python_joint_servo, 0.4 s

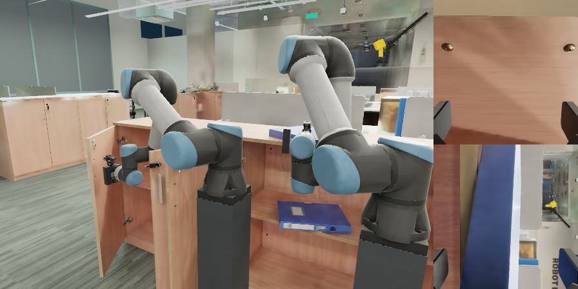R joints -140 -42 141 -272 -118 -86, 359 72 441, 97 19 -11, 11 1 99, 85. L joints -112 -27 88 -61 -282 90, 131 1071 219, 17 99 0, 0 0 100, 85. Camera -803 -215 678, 83 51 -22, 53 -85 0
right.servo_j([-2.450, -0.732, 2.461, -4.748, -2.064, -1.506])
right.gripper.move(0.085)
left.servo_j([-1.958, -0.470, 1.532, -1.063, -4.923, 1.570])
left.gripper.move(0.085)

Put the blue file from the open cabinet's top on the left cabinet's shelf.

right.servo_j([-2.498, -0.602, 2.369, -4.910, -2.021, -1.567])
